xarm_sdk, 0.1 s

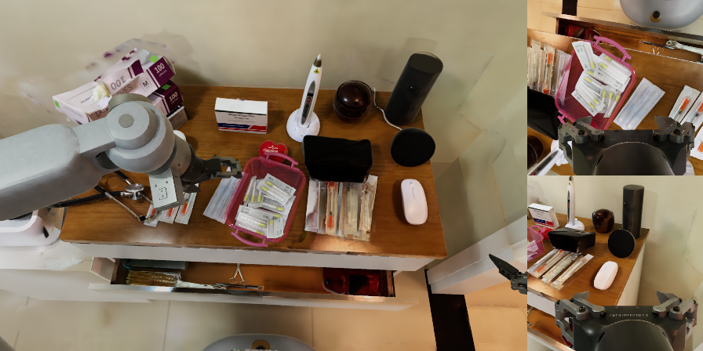R 294 -463 165, 73 31 -60, 37 -93 -3, 102. L 418 89 130, 19 -30 -93, -18 93 -34, 96. Camera 91 -9 852, 44 1 -90, 3 -100 0
right.set_servo_cartesian([294.0, -463.0, 165.4, -177.0, -52.9, 19.4])
right.set_gripper_position(850)
left.set_servo_cartesian([418.2, 88.7, 130.4, -160.2, 7.1, -166.6])
left.set_gripper_position(805)

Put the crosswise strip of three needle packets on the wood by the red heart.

left.set_servo_cartesian([430.7, 53.0, 120.2, -165.5, 10.2, -181.3])
left.set_gripper_position(767)
